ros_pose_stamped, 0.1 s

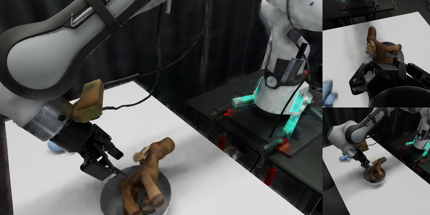R 619 16 128, -51 27 -81, 33 94 10, 67. Camera 699 365 519, -41 -72 -56, -85 52 -5
pose: {position: {x: 0.6186, y: 0.0159, z: 0.1278}, orientation: {x: -0.144, y: -0.942, z: -0.098, w: 0.288}}
gripper: {position: 0.0674}

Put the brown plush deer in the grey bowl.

pose: {position: {x: 0.6261, y: 0.0115, z: 0.1618}, orientation: {x: -0.143, y: -0.940, z: -0.100, w: 0.292}}
gripper: {position: 0.0872}
